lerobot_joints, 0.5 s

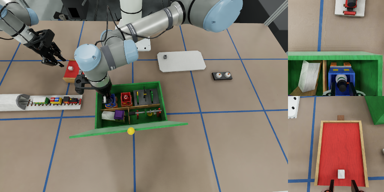R joints 37 -105 115 -40 121 -14, 307 -401 109, 2 34 -94, 100 -6 0, 37. L joints -32 -167 -48 -96 -112 20, 528 -130 96, 0 0 -100, -100 -6 0, 30. Camera 804 7 707, -41 7 -91, 6 100 5
{"right_j1.pos": 37.3, "right_j2.pos": -105.0, "right_j3.pos": 114.7, "right_j4.pos": -40.1, "right_j5.pos": 121.0, "right_j6.pos": -14.3, "right_grip.pos": 43, "left_j1.pos": -31.7, "left_j2.pos": -167.2, "left_j3.pos": -47.9, "left_j4.pos": -96.1, "left_j5.pos": -111.6, "left_j6.pos": 19.8, "left_grip.pos": 34}

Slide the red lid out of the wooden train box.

{"right_j1.pos": 37.3, "right_j2.pos": -105.0, "right_j3.pos": 114.7, "right_j4.pos": -40.1, "right_j5.pos": 121.0, "right_j6.pos": -14.3, "right_grip.pos": 43, "left_j1.pos": -31.3, "left_j2.pos": -159.1, "left_j3.pos": -66.2, "left_j4.pos": -94.4, "left_j5.pos": -114.6, "left_j6.pos": 17.6, "left_grip.pos": 50}
